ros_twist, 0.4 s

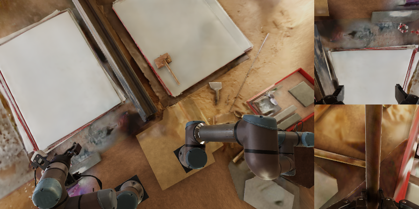R -194 -748 108, 0 -1 -100, 40 -92 1, 21. L 373 282 518, 48 1 -88, 0 100 1, 87. Camera 196 -87 1408, 16 -9 -98, -52 -86 0

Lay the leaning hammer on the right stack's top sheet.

right_twist: {linear: {x: 0.044, y: -0.051, z: 0.078}, angular: {x: -0.01, y: 0.01, z: 0.22}}
right_gripper: {position: 0.000}
left_twist: {linear: {x: 0.000, y: 0.000, z: 0.000}, angular: {x: 0.00, y: 0.00, z: 0.00}}
left_gripper: {position: 0.087}
